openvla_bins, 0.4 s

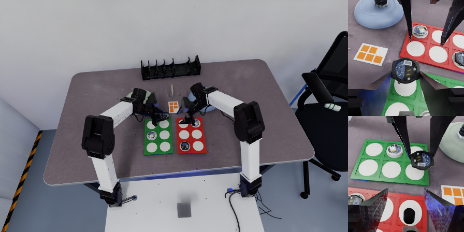R 28 12 986, -68 50 54, -15 -81 56, 60. L -61 -1 996, 69 22 69, 30 78 -55, 46. Camera 919, -1 -55 -83

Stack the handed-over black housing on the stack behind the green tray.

140 153 116 128 128 128 178 86 115 133 128 113 107 96
